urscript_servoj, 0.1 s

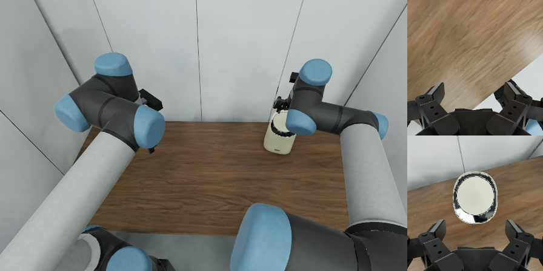R joints -200 -101 110 -124 -88 -3, 518 -288 273, 41 -12 -90, -28 -96 0, 85. L joints -204 -115 104 -79 -91 18, 331 244 308, -1 -1 -100, -67 -74 1, 85. Camera -106 15 859, 65 4 -76, 4 -100 -2
servoj([-3.4892, -1.7689, 1.9234, -2.1677, -1.5431, -0.0607]) # right
rq_move(1) # right
servoj([-3.5666, -2.0123, 1.8216, -1.3797, -1.5821, 0.3102]) # left
rq_move(0) # left

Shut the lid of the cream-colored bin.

servoj([-3.4892, -1.7668, 1.9256, -2.1685, -1.5431, -0.0607]) # right
rq_move(0) # right
